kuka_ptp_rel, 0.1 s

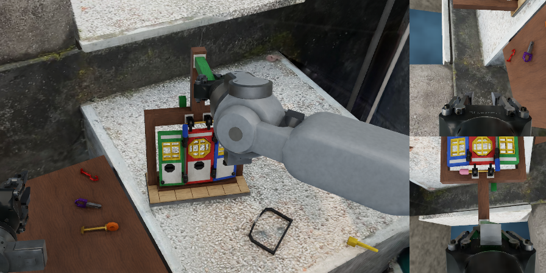R joints -118 -59 95 97 -41 10 -49, 696 -84 359, 90 12 -41, -12 99 1, 20. L joints 97 63 -29 -129 -71 18 -46, 578 270 185, 94 0 -34, -34 0 -94, 36. Camera 2 3 869, 71 -10 -69, -7 -100 7

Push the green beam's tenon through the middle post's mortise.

R: PTP_REL {A1 -0.12, A2 -0.18, A3 -0.02, A4 -0.39, A5 -0.06, A6 0.08, A7 0.17}
R: GRIP(0.0)
